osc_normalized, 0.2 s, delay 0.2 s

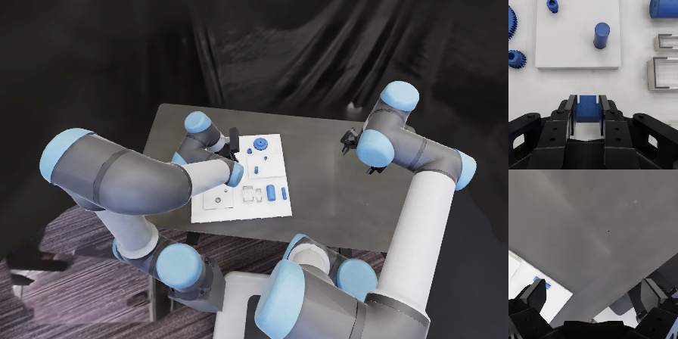R 334 -250 306, 0 2 -100, -68 -73 -1, 85. L 426 148 75, 5 -38 -92, -99 -15 1, 20. Camera -151 37 1080, 48 3 -87, 8 -100 1

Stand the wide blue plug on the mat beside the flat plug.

[0.000, 0.000, 0.000, 0.000, 0.000, 0.000, -1.00, -0.007, 0.076, 0.001, 0.089, 0.012, 0.003, 1.00]
